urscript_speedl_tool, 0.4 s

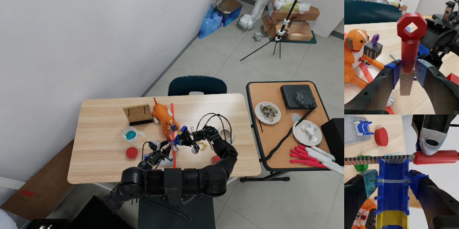R 10 1107 390, -95 25 -18, -27 -95 14, 38. L -28 1071 376, 64 15 76, 76 -30 -58, 17. Camera 1276, -1 89 46, 100 1 0

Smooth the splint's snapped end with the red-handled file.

speedl(in_tool([0.000, 0.000, 0.000, 0.00, 0.00, 0.00]), a=5) # right
rq_move(255) # right
speedl(in_tool([0.031, 0.002, -0.007, 0.01, 0.03, 0.01]), a=5) # left
rq_move(255) # left
